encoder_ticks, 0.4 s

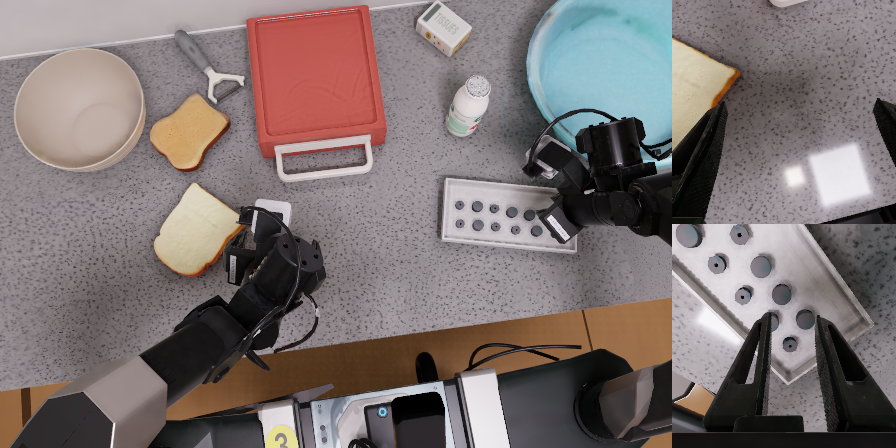R joints 4 95 -52 25 8 -29, 287 -285 96, 23 15 -96, 58 -82 1, 25. L joints -50 96 -50 6 25 -25, 280 107 137, 61 -16 -78, -26 -97 -1, 94. Camera 109 54 987, 22 -3 -98, -15 -99 0
2092,3134,1460,2337,2142,1713,25,1474,3140,1476,2119,2331,1761,94

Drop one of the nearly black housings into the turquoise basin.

2104,3166,1481,2298,2144,1702,25,1492,3106,1501,2107,2323,1774,95
